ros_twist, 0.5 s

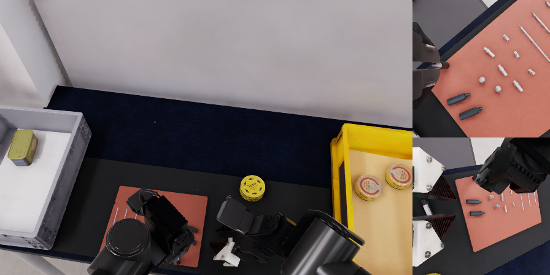R 464 3 83, 19 48 -86, 96 -27 7, 25. L 414 97 54, 0 0 -100, 78 -63 0, 9. Camera 167 -16 1001, 54 9 -83, 16 -99 0

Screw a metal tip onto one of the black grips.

right_twist: {linear: {x: 0.000, y: 0.000, z: 0.000}, angular: {x: 0.00, y: 0.00, z: 0.00}}
right_gripper: {position: 0.026}
left_twist: {linear: {x: 0.002, y: -0.001, z: 0.002}, angular: {x: 0.01, y: -0.01, z: 0.01}}
left_gripper: {position: 0.026}
